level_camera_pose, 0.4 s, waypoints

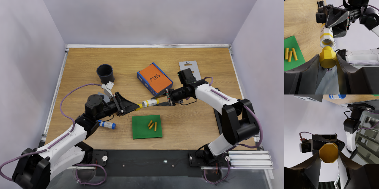R 55 810 411, -86 51 -9, 27 29 -92, 30. L -41 782 376, 85 17 50, 30 -93 -19, 31. Camera 979, -1 87 49, 100 1 0
R514702353414551491527529408030 L490695344585517550530407481031

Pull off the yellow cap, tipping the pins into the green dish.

R515702351414551493525529407000 L491696345585516550529407480000
